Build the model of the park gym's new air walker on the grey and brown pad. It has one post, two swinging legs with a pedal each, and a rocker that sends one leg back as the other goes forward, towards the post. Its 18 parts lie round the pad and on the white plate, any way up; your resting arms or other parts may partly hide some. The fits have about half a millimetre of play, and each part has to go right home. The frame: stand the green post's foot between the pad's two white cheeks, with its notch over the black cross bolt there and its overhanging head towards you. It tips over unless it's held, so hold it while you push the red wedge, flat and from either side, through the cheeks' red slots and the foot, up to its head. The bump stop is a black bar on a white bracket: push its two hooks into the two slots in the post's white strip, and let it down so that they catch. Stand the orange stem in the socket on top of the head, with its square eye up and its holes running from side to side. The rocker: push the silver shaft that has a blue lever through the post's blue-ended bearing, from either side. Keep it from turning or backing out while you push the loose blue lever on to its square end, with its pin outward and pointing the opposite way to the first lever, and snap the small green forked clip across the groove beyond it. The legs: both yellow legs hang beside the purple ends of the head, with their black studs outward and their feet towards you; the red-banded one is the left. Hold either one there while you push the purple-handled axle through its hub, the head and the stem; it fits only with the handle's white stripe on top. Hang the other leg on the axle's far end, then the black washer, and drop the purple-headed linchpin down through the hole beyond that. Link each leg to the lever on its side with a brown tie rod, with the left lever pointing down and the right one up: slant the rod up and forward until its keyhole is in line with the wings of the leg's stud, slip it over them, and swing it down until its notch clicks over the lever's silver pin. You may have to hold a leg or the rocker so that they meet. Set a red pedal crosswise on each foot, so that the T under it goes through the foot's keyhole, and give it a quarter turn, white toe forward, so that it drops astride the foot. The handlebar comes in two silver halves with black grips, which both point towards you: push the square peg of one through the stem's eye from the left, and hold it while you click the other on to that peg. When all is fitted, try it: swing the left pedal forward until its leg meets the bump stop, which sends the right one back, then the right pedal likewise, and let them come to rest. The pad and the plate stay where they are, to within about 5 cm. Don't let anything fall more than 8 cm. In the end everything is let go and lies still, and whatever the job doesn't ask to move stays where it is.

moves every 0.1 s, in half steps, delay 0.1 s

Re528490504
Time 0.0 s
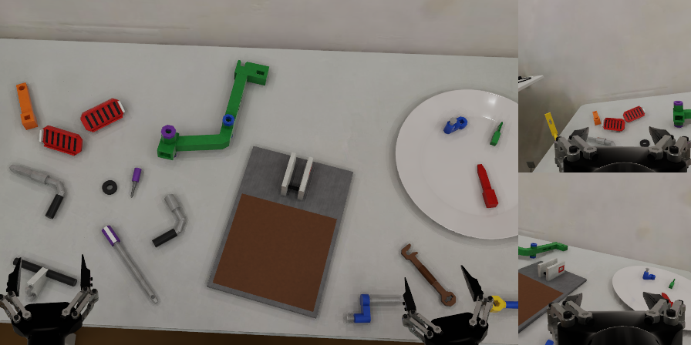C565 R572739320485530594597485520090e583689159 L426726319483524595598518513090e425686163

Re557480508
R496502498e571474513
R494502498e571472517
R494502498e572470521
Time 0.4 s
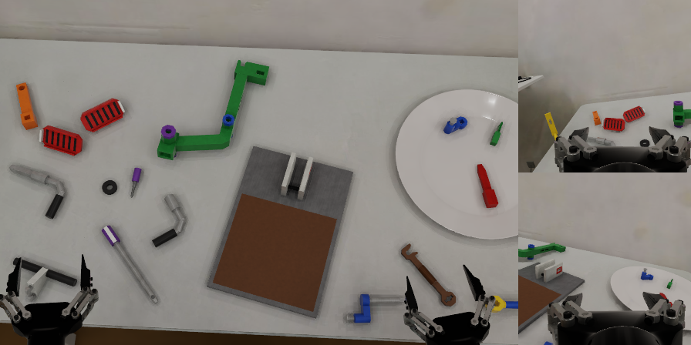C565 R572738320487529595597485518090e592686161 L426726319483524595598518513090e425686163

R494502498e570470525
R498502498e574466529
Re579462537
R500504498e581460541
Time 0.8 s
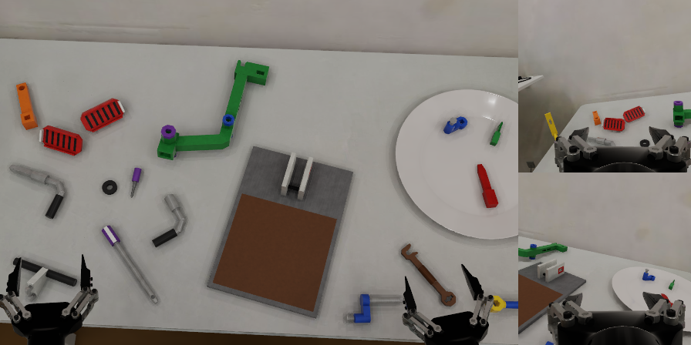C565 R572738320486529594597485520090e603681165 L426726319483524595598518513090e425686163

R500504498e581458547
Re580458551
R504502498e576456555
R504502498e574456559
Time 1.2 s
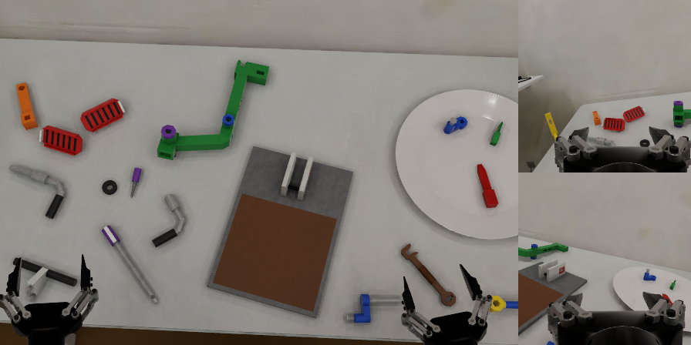C565 R571738320485529594597485520090e614676171 L426726319483524595598518513090e425686163

R504504498e570456564
R504502498e567456568
R506504498e563454570
R506504498e559454574
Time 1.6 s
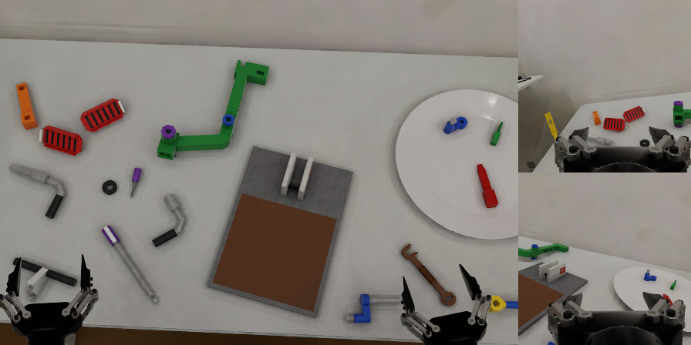C565 R571738320485529594597485520090e624670180 L426726319483524595598518513090e425686163

R508504497e555454577
R510502497e551454579
R510502497e545454581
R510502497e542456583
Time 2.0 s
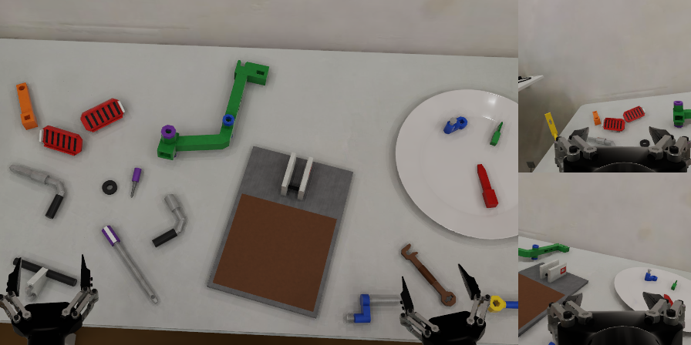C565 R570738320485529594597485520090e632664192 L426726319483524595598518513090e425686163

R510502497e538456586
R514502497e534456586
R516502497e528456586
R520502497e524456589
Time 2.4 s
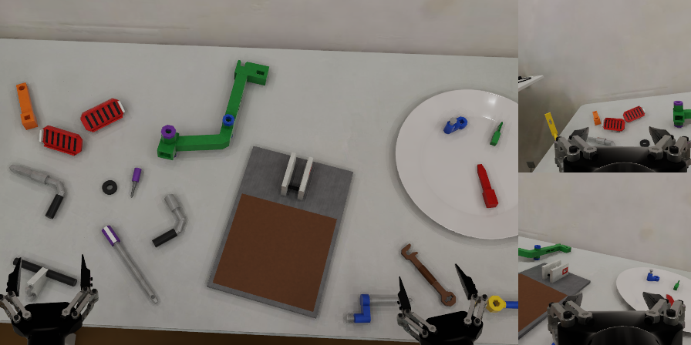C565 R569738320484529594597486521090e637659204 L426726319483524595598518513090e425686163

R520502497e520454597
R520502497e519450609
R526502496e516452597
R532502494498506496500e516454585
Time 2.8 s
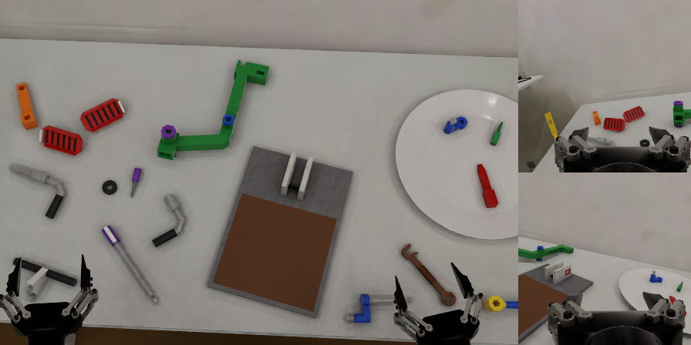C565 R567738321483529594597486522090e639657211 L426726319483524595598518513090e425686163

R538502494498506496500e513456573
R542504493498506496500e512458561
R546504493498508494500e511460549
R548504493498508494500
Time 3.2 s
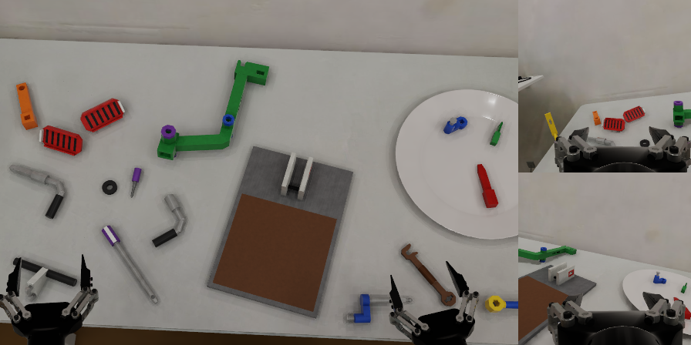C565 R567738321482529594596487523090e640655217 L426726319483524595598518513090e425686163

R534502494500506496500
R530502494500506498500e505480522
R525506490e503482520
R526504494
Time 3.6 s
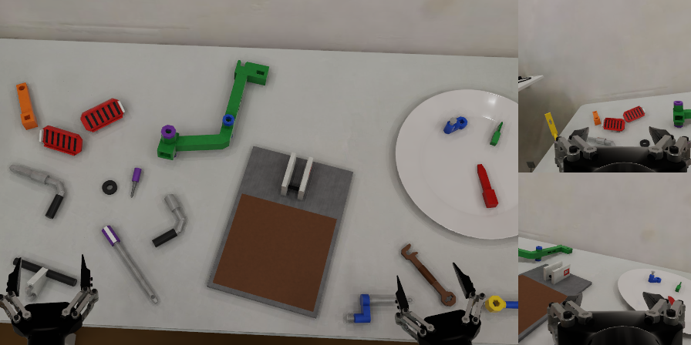C565 R568738321483529594597486522090e640653220 L426726319483524595598518513090e425686163

R530504494498506496500
R530506492498506496500
R518504493
R510506493
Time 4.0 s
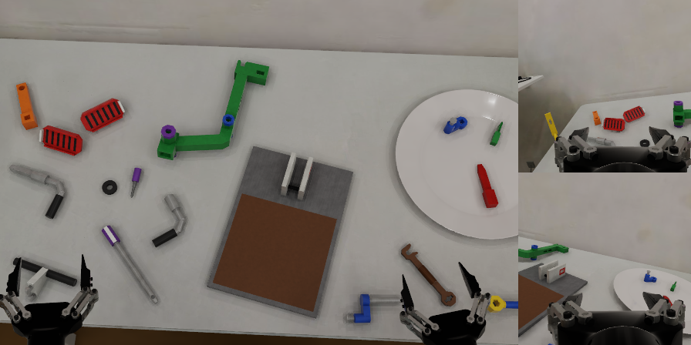C565 R571738321485529595597485520090e640652221 L426726319483524595598518513090e425686163

R506504496
R504502498
R502502498
hold
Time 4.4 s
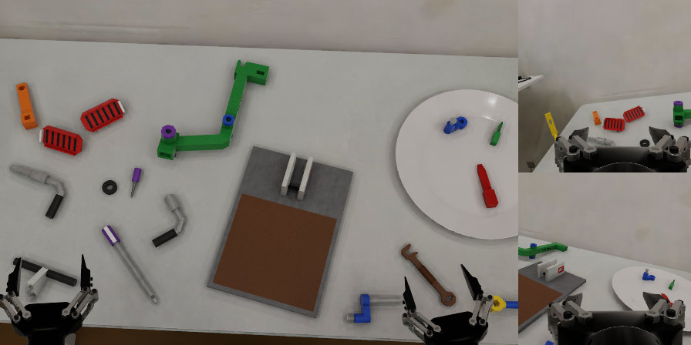C565 R572738320486530594597484520090e641652221 L426726319483524595598518513090e425686163

hold
R517510513492502501500
R532518526486502501500
R547516541484504499500
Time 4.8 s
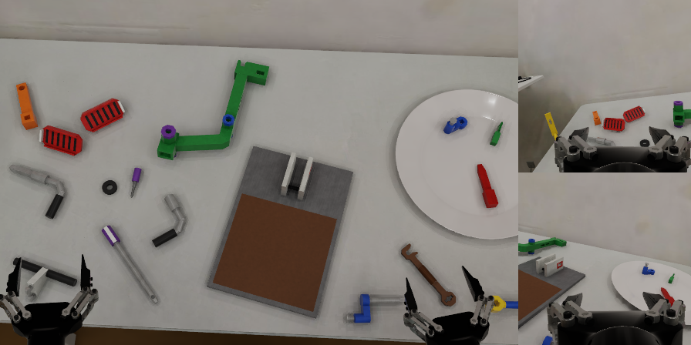C565 R573741321486534593597486520090e641650221 L426726319483524595598518513090e425686163

R555520548482506499500
R553516549484504499500
R555514548484504499460
R559518548482504501460
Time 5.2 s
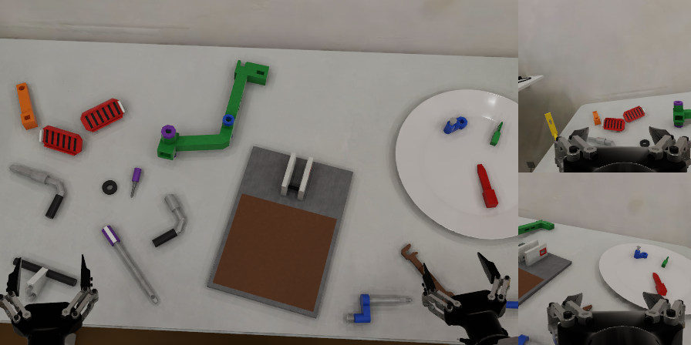C565 R583747328489547587598489518085e642646221 L426726319483524595598518513090e425686163

R559516550482504501460
R540506535490504499477
R538504536490504501488
R547520537482504503500
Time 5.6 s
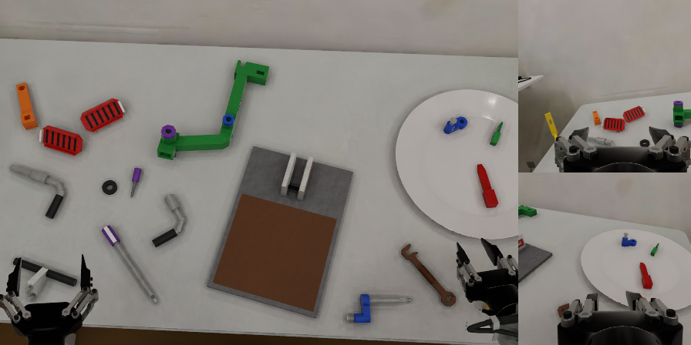C565 R592751335490557581598492517041e642644222 L426726319483524595598518513090e425686163

R561516550480506503500
R539504538490504501500
R532500534492502503500
R530512526486502505500
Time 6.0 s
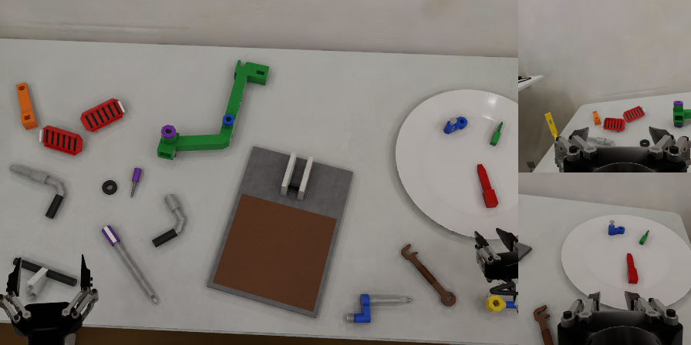C565 R601755342491567574599496515038e642645223 L426726319483524595598518513090e425686163

R540506533488504503500
R528504528492502503500
R522504523494502502500
R511504515
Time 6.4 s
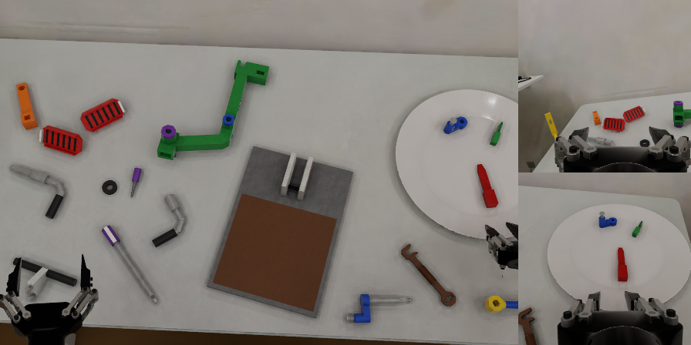C565 R607757346491573568599500513038e642646225 L426726319483524595598518513090e425686163

R509502513496500500500
R507504510494500500500
R511500513496502502500
R509502513
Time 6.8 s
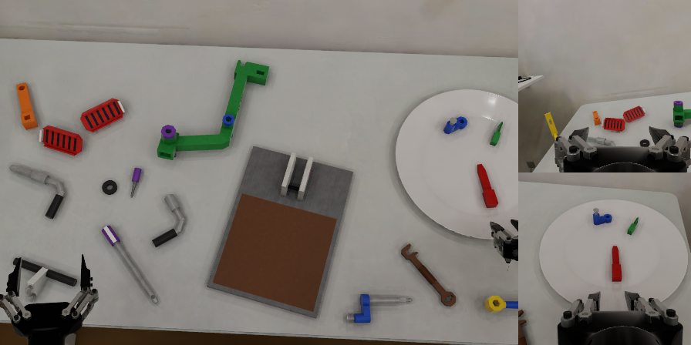C565 R610758347491575566599500512038e641647226 L426726319483524595598518513090e425686163

R511504511496500502500
R511504509494500500500
R507498510
R499496508
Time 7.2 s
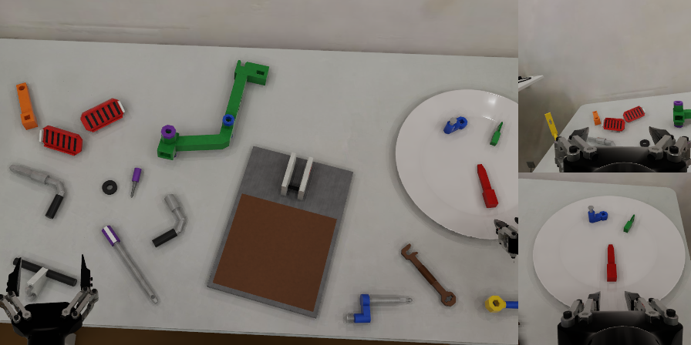C565 R612759349491577563599501512038e641648227 L426726319483524595598518513090e425686163

R496500502
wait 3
R499508516
R498518528502502502500
R493524543502502502495
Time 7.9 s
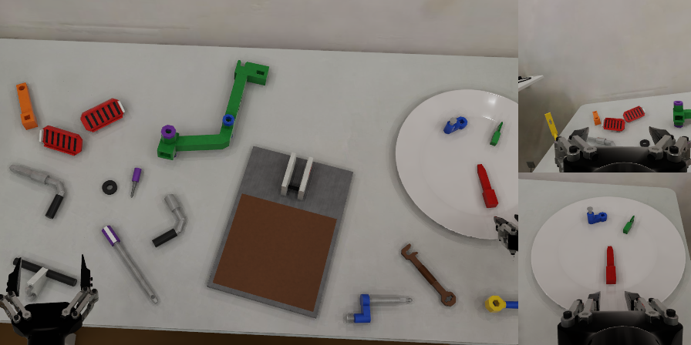C565 R612760351491577563599502512038e640650229 L426726319483524595598518513090e425686163

R491526543502500502495
R491522541
R494520530
R494518524
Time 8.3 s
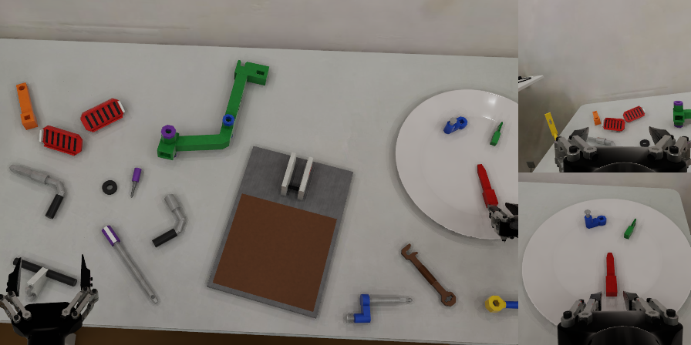C565 R612764358491576564599502511034e638656234 L426726319483524595598518513090e425686163

R495516518
R497514514
R498508506
R496508504
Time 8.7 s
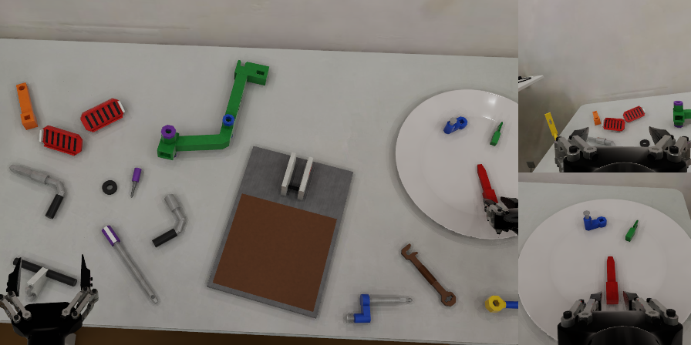C565 R611767362491576565599503511034e636659237 L426726319483524595598518513090e425686163

R496510506
R497514508
R497514508
R498510506
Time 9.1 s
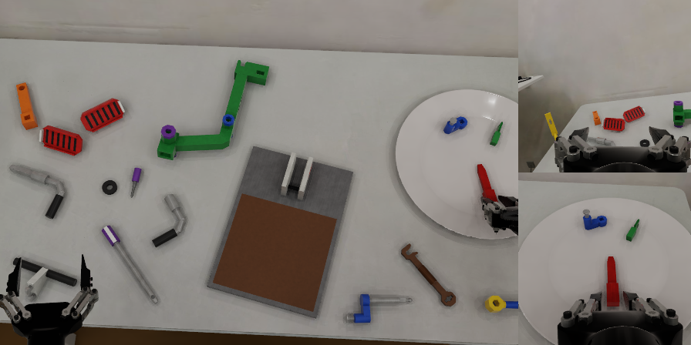C565 R611769363491576565599502511034e636660239 L426726319483524595598518513090e425686163

R498504502
hold
hold
hold
R500500500502500500466
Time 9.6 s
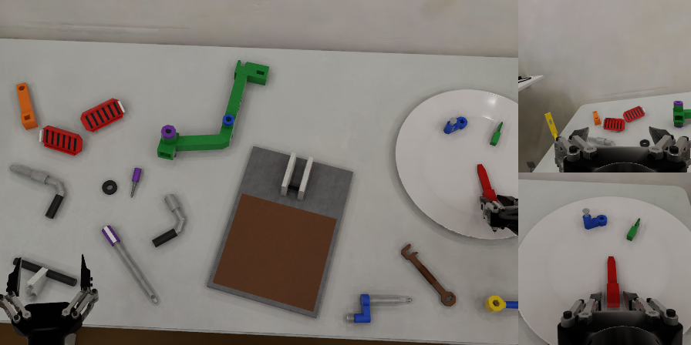C565 R611769364491576564599503511034e635661239 L426726319483524595598518513090e425686163

R500500500502500500466
R500502496500500500477
R500502496498500500483
R500502496500500500483
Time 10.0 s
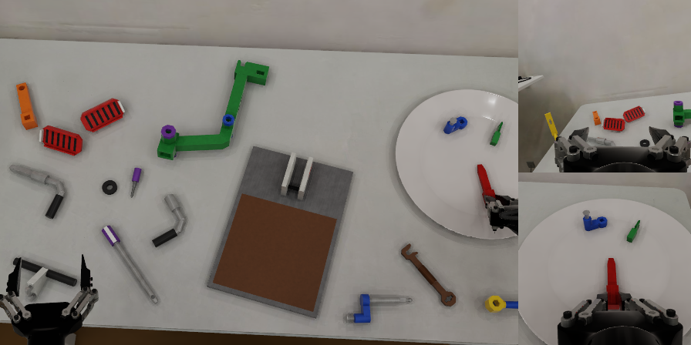C565 R611769364491575565599502511018e635661239 L426726319483524595598518513090e425686163

R500502498500500500483
R500490498
R500478498
R502458502
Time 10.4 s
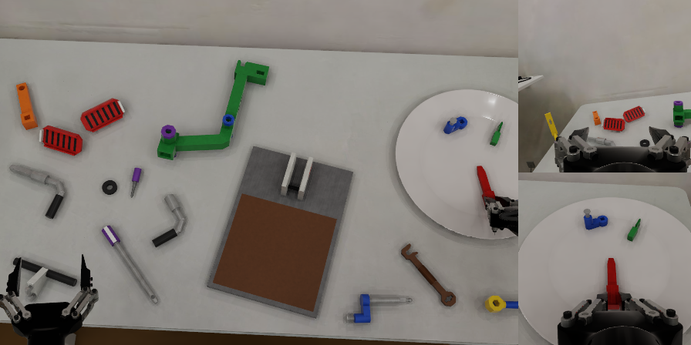C565 R610769363491576564599503511018e636660239 L426726319483524595598518513090e425686163

R503442510
R505442512
R503452510
R505472508
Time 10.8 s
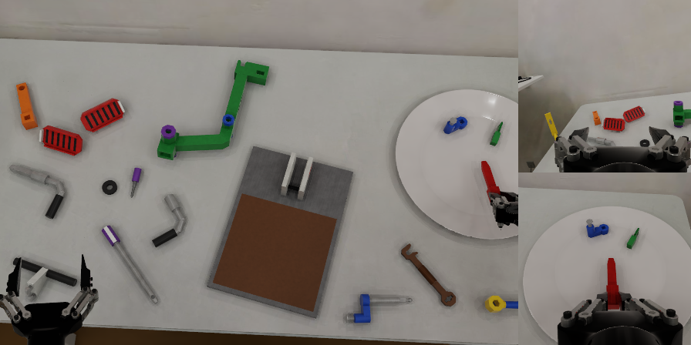C565 R610761363491576564599503511018e637657237 L426726319483524595598518513090e425686163

R503484508
R501490508
R501490508
R501490508
R501492508
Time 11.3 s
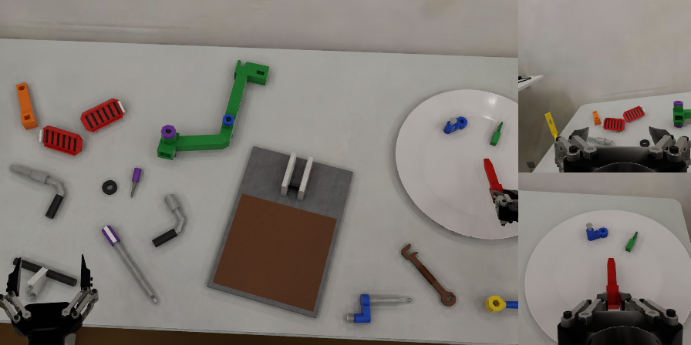C565 R610759363491576564599502511018e638656236 L426726319483524595598518513090e425686163

R500494506
R500496504
hold
hold
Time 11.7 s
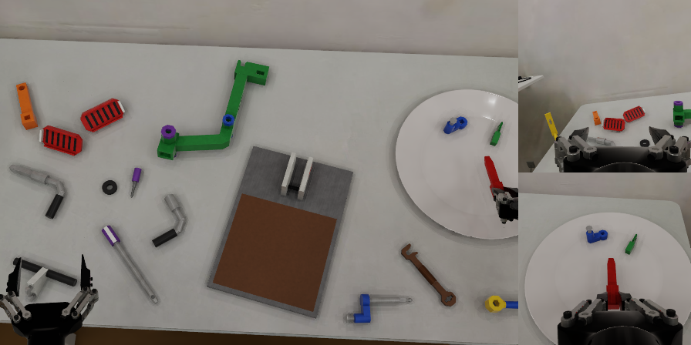C565 R611758364491576565599502511018e638656236 L426726319483524595598518513090e425686163

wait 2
L507508510499498492500
L511516519499498484500
L520528533498496472500e484530535
L525536540498494466500e481536545
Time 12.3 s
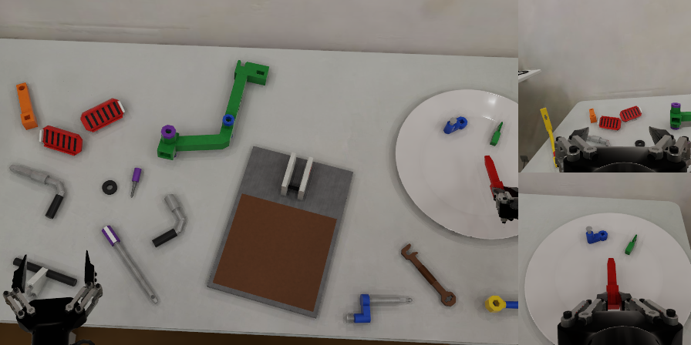C565 R611758364491575565599502511018e638655236 L427728322484526595599509514090e426689165

L531538548496494464500
L529540548494494462500
L531534552494492462500e508546556
L529534552492490462500e498542560
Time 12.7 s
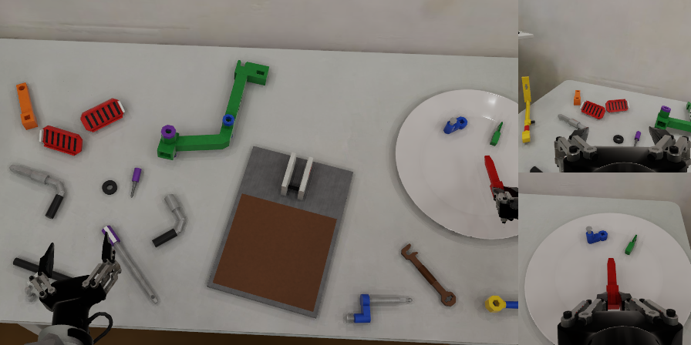C565 R611758364491575565599502511018e638655236 L433736331487534593597483519090e427698175

L533532552490492465500
L533532552488492465500
L533528552488490465500e517540569
L530524554486488467500e505536574
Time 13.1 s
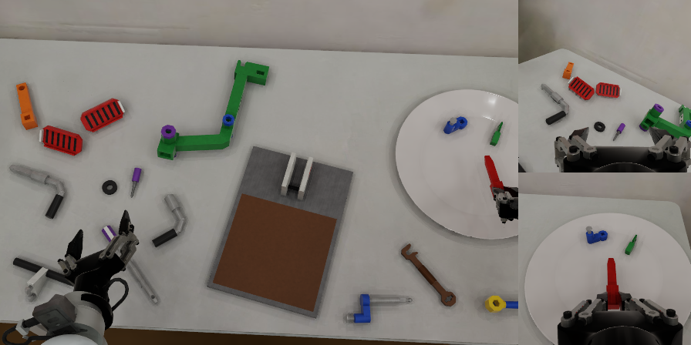C565 R611758364491575565599502511018e638655236 L440743341492544589587460528090e431707187

L533524552484490469494
L536522554482488467494
L533520552480486467460e523528583
L531514552480486469460e508522588
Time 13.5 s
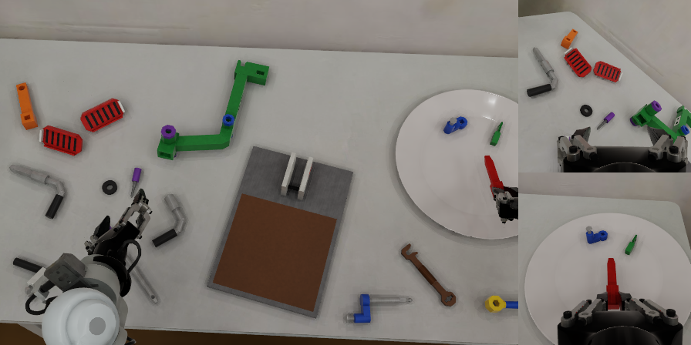C565 R611758364491575565599502511018e638655236 L447748350497557582572445542080e437714202

L531514550478488473468
L535514548478488471487
L533508548476488472500e520508593
L529508546474486472500e502502598
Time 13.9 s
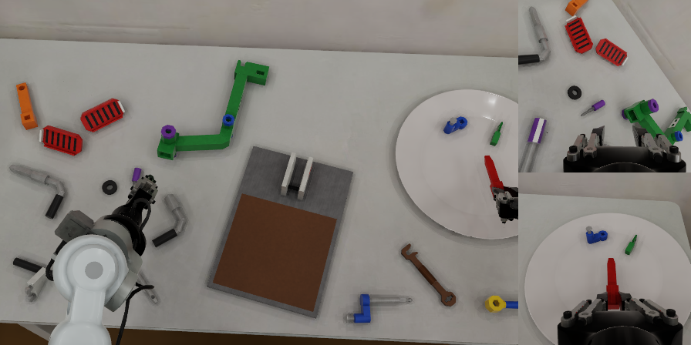C565 R611758364491575565599502511018e638655236 L455751359503570571555440557043e443717220

L527504548474486476500
L533506544474488476500
L533502542472486476500e506486598
L529502540470486476500e488480597
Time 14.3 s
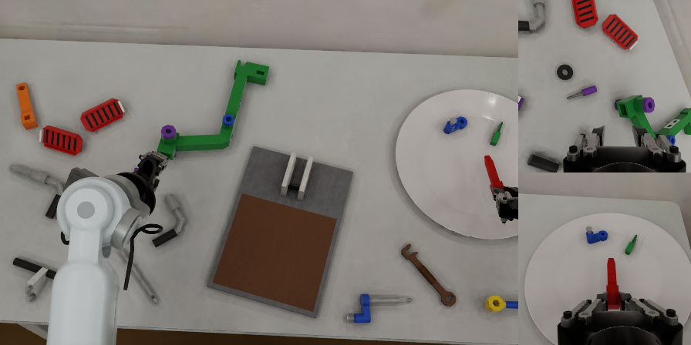C565 R611758364491575565599502511018e638656236 L461753368511581557538443573043e447717239

L527500540470488478500
L531500538470486478500
L530500536470484478500e496466588
L528500536470484478500e480460588
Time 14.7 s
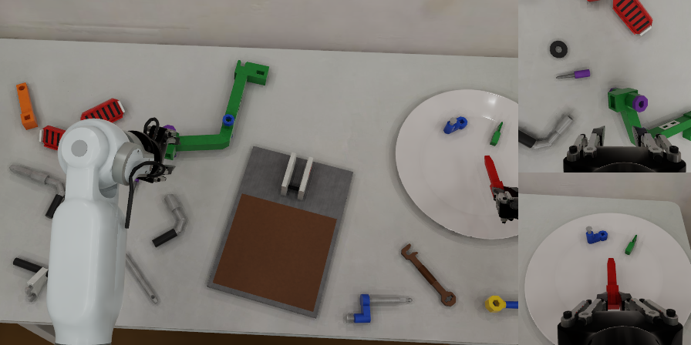C565 R611758364491575565599502511018e638656236 L468752375521589540521456587043e448711258

L514502533469486482500
L522500533469486480500
L515500521481490487500
L513500515483490489500e473468542
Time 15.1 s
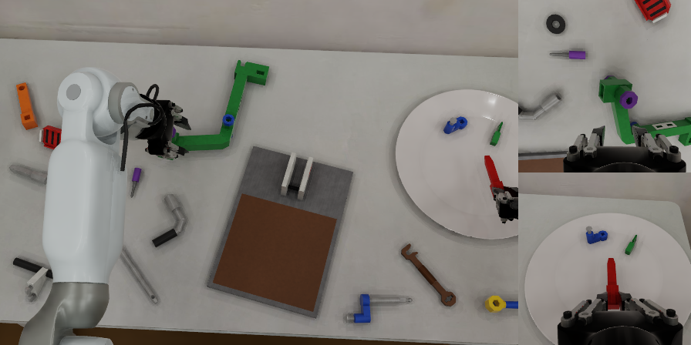C565 R611758364491575565599502511018e638656236 L472751382530592525507472596043e446703275

L515500515479488487500e463462547
L503498522481490491500
L511498513481492491500
L513498507481492491500
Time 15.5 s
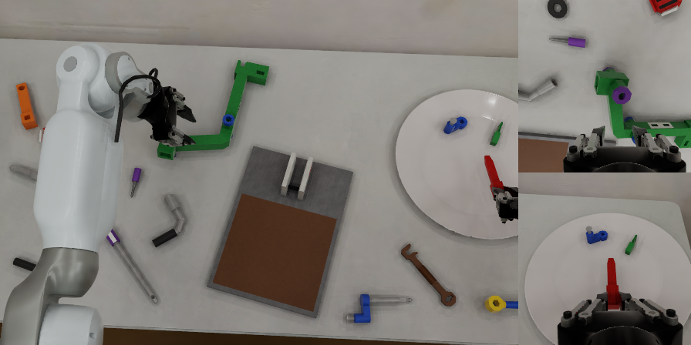C565 R611758364491575565599502511018e638656236 L475751385536592516497484599043e442696283

L503496508484492495500
L502498506486494495500
L502496504486494495500
L502492502486494495500
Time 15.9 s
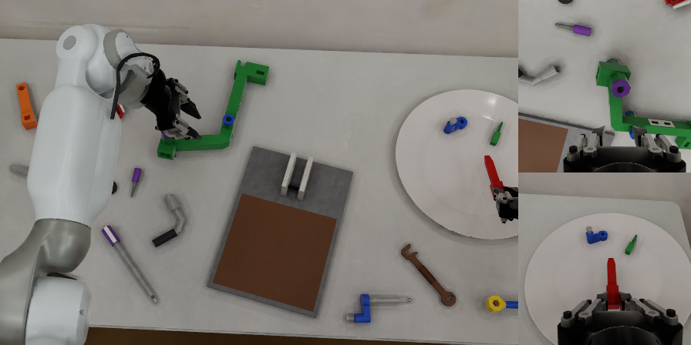C565 R611758364491575565599502511018e638656236 L477749387541591508492495600043e440689289

L498494500492498499500
L496500498
L498502498
hold
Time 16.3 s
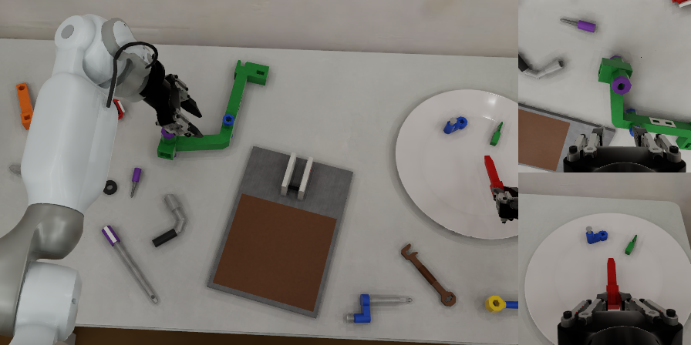C565 R611758364491575565599502511018e638656236 L477748387542591504490500600043e437686292

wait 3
Le472488504
Le446476506
L490506501e437466510
L496506498e439458512
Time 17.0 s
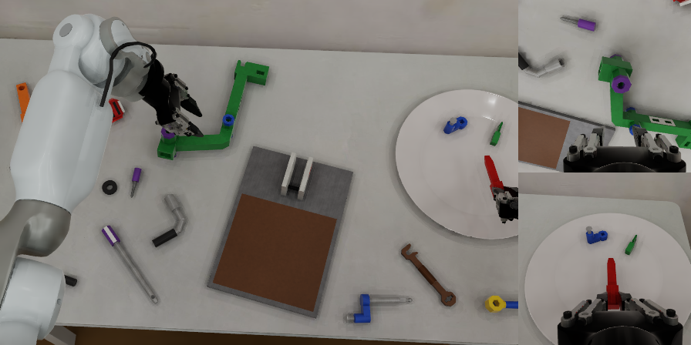C565 R611758364491575565599502511018e638656236 L478748387543590504490500600043e432683293

L488506499e443456512
L474508502498496506500
L478506503498494504500
L490504501
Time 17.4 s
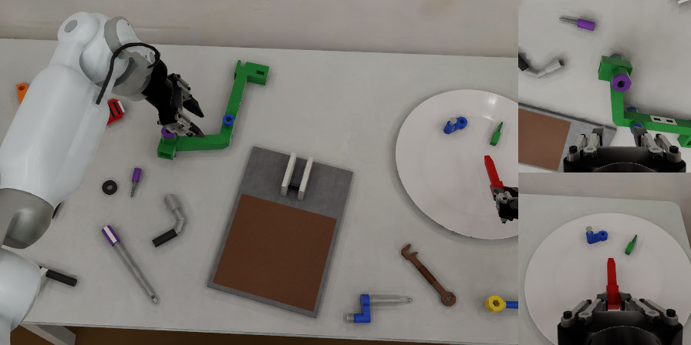C565 R611758364491575565599502511018e638656236 L478748387542591503492500600043e425678295

L492504501
L498502498
L504502496
L500502496
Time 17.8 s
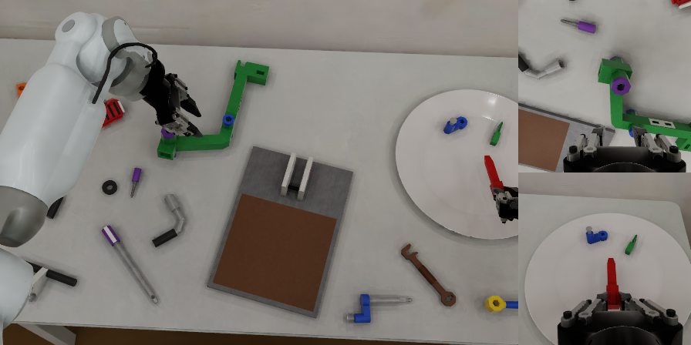C565 R611758364491575565599502511018e638656236 L477748387541591504490500599043e424677295

hold
hold
hold
hold
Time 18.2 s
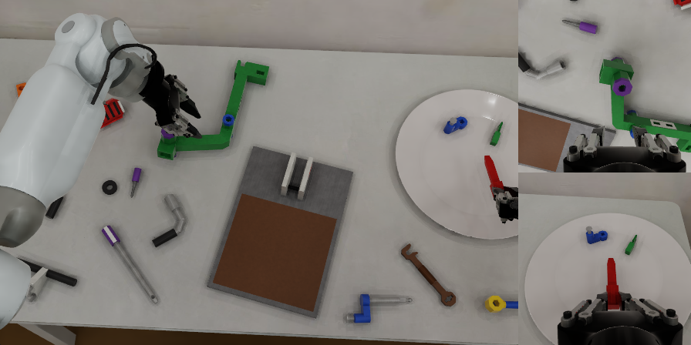C565 R611758364491575565599502511018e638656236 L477749387541591504490501599043e423677295

L506516500
L510532499
L516550495498500498495
L513556491498498498495e540530491
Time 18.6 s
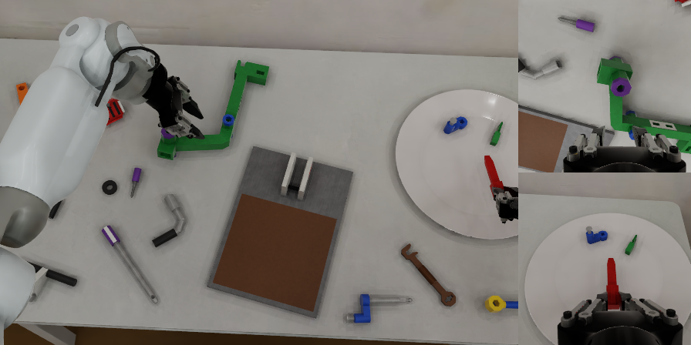C565 R611758364491575565599502511018e638656236 L478752387542591504490500599042e425678295

L509550491e539532489
L518536493
L512528497
L508524497
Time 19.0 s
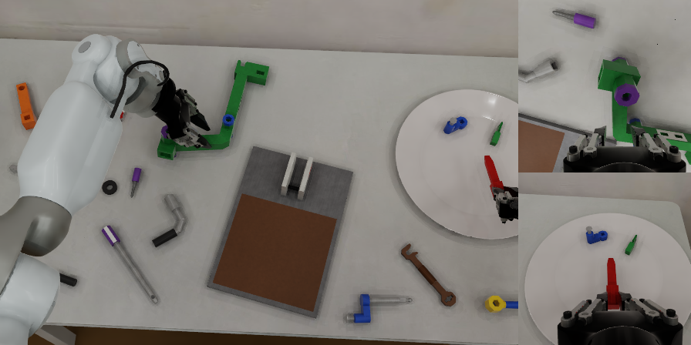C565 R611758364491575565599502511018e638656236 L481760387542591504489501599038e431682294

L506520498
L506512498e522510497
L504512498e522510497
L514512497
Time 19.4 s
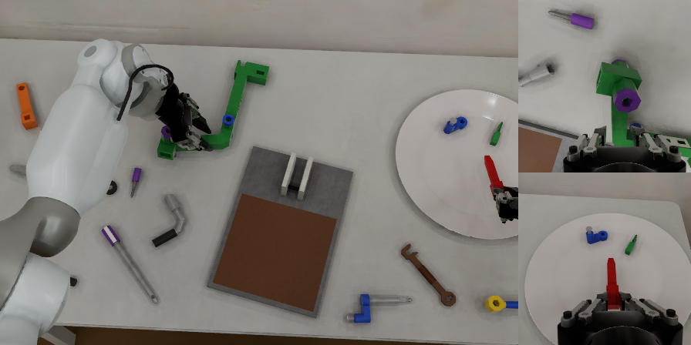C565 R611758364491575565599502511018e638656236 L481763387542591505489500599038e434682294

L508518495
L508518497
L504510500
L502506498
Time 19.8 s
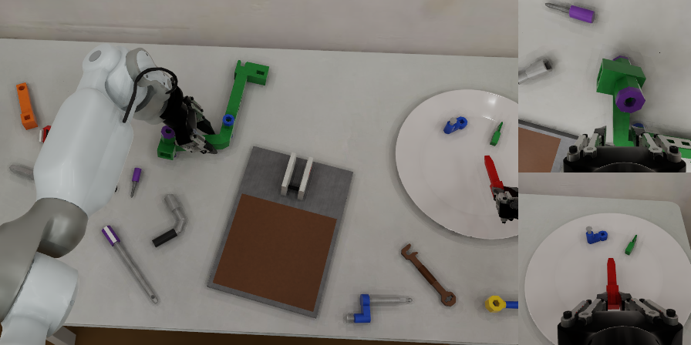C565 R611758364491575565599502511018e638656236 L483766387542590504488501599038e436683294

hold
hold
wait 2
L500502498500500500462
L500502498500500500462
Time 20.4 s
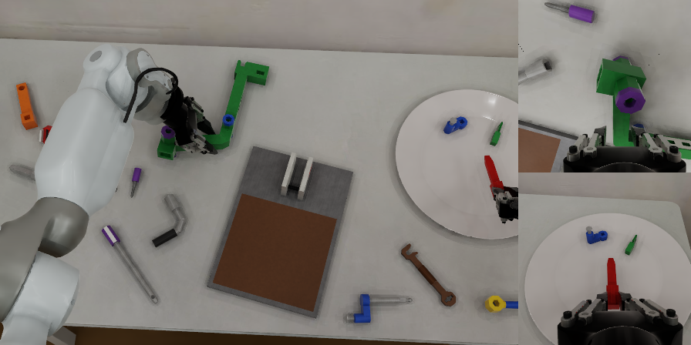C565 R611758364491575565599502511018e638656236 L483766387542591504488501599032e437683295

L500500498500500500474
L500500500500500500479
L500500500500500500479
L500500500500500500479
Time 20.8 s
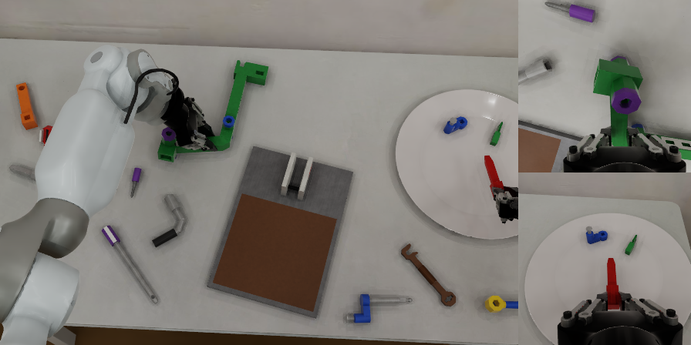C565 R611758364491575565599502511018e638656236 L483766386542591504489501599022e436683294

L500488500
L500476500
L500456504
L502446506
L503450508
